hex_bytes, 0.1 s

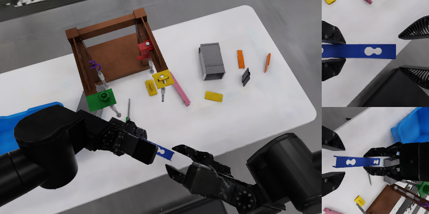R 36 628 85, -59 69 42, 39 -22 90, 41. L -63 683 143, 34 94 9, -38 22 -90, 27. Camera 817, 0 94 35, 100 0 0

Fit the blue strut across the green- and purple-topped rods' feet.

8048048768008008009AA800800800800800800FFF
